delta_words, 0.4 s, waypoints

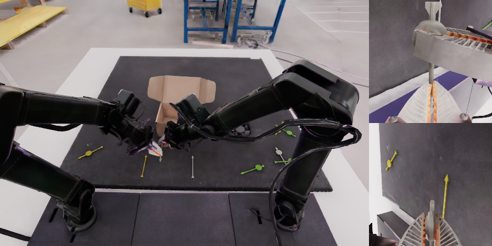R -74 525 444, -72 66 19, 68 73 4, 9. L -82 522 403, 69 73 -2, 73 -69 0, 2. Camera 629, 0 69 72, 100 0 0

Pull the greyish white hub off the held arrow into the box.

R right 4 up 5 away 70 cw 1 tipright 3 close 9 L right 1 down 1 tipleft 1 close 2
